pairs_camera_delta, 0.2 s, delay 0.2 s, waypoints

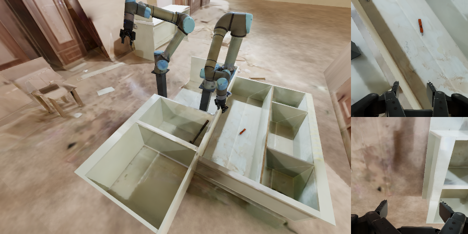R -410 -609 1172, -22 90 37, 87 35 -34, 87. L 390 -57 1198, 23 59 78, 49 62 -61, 50. Camera 1354, 0 -66 -75

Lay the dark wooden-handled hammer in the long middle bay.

L: position x=-121 y=+45 z=+0 rotation rx=+1.4 ry=+4.6 rz=-0.9 grip=+1
